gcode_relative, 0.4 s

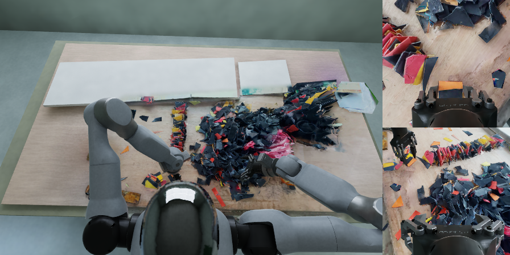R 315 -255 168, 26 52 -82, 90 -43 1, 101. L 284 64 48, -2 1 -100, -83 -56 1, 53. Camera -15 -10 1230, 46 -1 -89, 2 -100 2

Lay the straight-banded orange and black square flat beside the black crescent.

T1 G91 G1 X0.0 Y0.0 Z0.0 A0.0 B0.0 C0.0 S101.4
T2 G91 G1 X2.4 Y-70.8 Z-21.2 A-0.1 B-0.1 C-0.1 S11.6
